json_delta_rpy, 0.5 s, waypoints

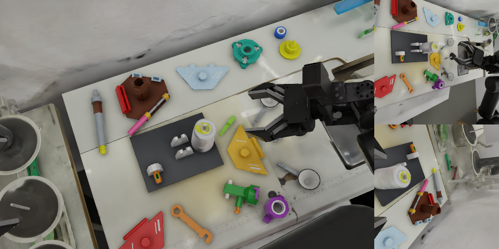R 335 -176 161, 43 75 -50, 87 -50 0, 75. L 318 224 338, -6 -71 -70, -100 8 0, 107. Camera 148 47 799, 32 -14 -94, -39 -92 0

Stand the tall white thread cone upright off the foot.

{"right": {"position": {"x": 15.9, "y": 71.0, "z": -48.6}, "rotation": {"roll": 0.3, "pitch": -1.1, "yaw": 8.8}, "grip": 0.70}, "left": {"position": {"x": 0.0, "y": 0.5, "z": -1.2}, "rotation": {"roll": 0.2, "pitch": 0.1, "yaw": 0.0}}}
